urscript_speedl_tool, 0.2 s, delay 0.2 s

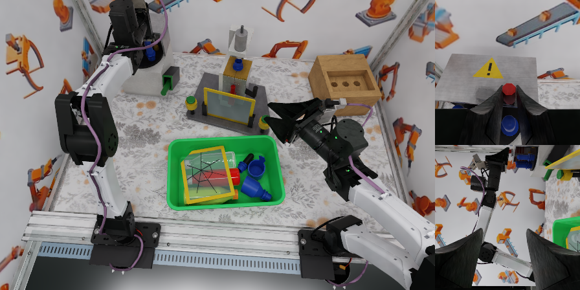R 148 566 401, -62 -1 79, -1 100 0, 59. L -227 564 755, 2 14 99, 100 0 -2, 16. Camera 850, 1 88 47, 100 -1 0

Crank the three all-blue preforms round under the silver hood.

speedl(in_tool([0.000, 0.000, 0.000, 0.00, 0.00, 0.00]), a=5) # right
rq_move(93) # right
speedl(in_tool([-0.011, -0.037, -0.037, 0.01, -0.04, 0.00]), a=5) # left
rq_move(250) # left
